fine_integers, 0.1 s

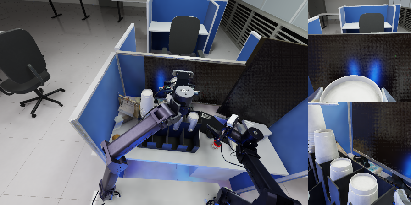R 337 -247 290, 65 76 -1, 76 -65 -2, 88. L 404 -23 499, 100 -3 -2, -3 -100 -2, 62. Camera -83 69 869, 68 3 -74, 7 -100 3
33664,-24711,28978,-17190,-7720,-16962,8780,40380,-2314,49928,22429,-594,21940,6164

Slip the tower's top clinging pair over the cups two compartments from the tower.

33666,-24735,28989,-17210,-7708,-16973,8780,41453,-6769,45781,22396,-353,22022,5576
